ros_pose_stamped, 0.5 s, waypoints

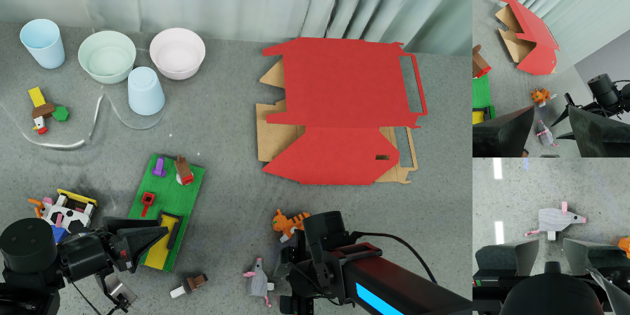R 275 -142 31, 2 33 -94, 100 -8 -1, 35. L 346 70 174, 43 -87 -24, -46 -44 77, 40. Camera 168 6 853, 40 -9 -91, -2 -100 8
right_pose: {position: {x: 0.2750, y: -0.1425, z: 0.0311}, orientation: {x: -0.723, y: -0.669, z: -0.122, w: 0.117}}
right_gripper: {position: 0.0346}
left_pose: {position: {x: 0.3458, y: 0.0703, z: 0.1735}, orientation: {x: 0.784, y: -0.080, z: 0.325, w: 0.523}}
left_gripper: {position: 0.0403}

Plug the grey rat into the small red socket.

right_pose: {position: {x: 0.2751, y: -0.1380, z: 0.0144}, orientation: {x: -0.725, y: -0.669, z: -0.119, w: 0.114}}
right_gripper: {position: 0.0232}
left_pose: {position: {x: 0.3456, y: 0.0704, z: 0.1736}, orientation: {x: 0.784, y: -0.080, z: 0.325, w: 0.523}}
left_gripper: {position: 0.0417}
